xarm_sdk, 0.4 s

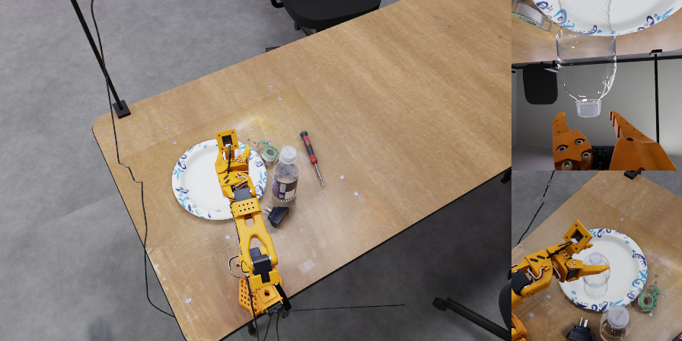R 248 -68 193, 92 -22 -32, 23 97 1, 51. Camera -216 127 908, 46 -26 -85, -49 -87 0
arm.set_servo_cartesian([247.5, -67.8, 193.4, 177.5, 71.3, 164.1])
arm.set_gripper_position(383)

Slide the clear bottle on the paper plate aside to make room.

arm.set_servo_cartesian([251.6, -74.5, 185.4, 177.6, 70.6, 163.6])
arm.set_gripper_position(374)
